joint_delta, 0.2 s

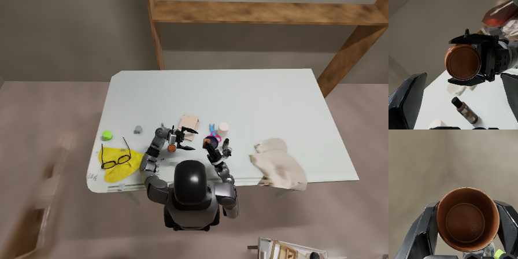R joints 4 -13 -1 -45 98 22 11, 232 -70 201, 64 50 59, 68 0 -74, 49. L joints -56 35 -22 10 -48 -19 -78, 241 -15 196, -34 -93 11, -73 19 -66, 73. Camera -199 9 1042, 51 -2 -86, -1 -100 2

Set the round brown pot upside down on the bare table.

R500518519488503495484486 L495512474508480479508499
